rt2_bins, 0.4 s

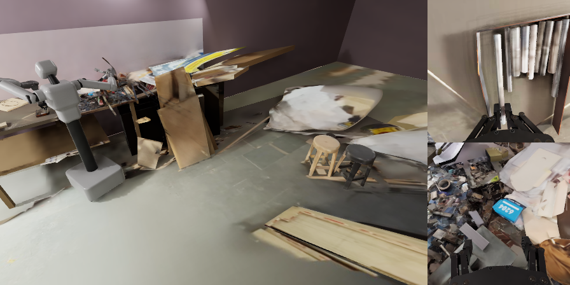R 359 -543 144, 72 40 -57, 48 -88 -1, 72. L 384 80 25, 0 1 -100, 35 94 1, 7. Camera -2399 723 1097, 49 -66 -57, -80 -60 0

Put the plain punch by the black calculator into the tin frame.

0 128 128 128 128 128 128 0 127 129 120 128 128 128 255
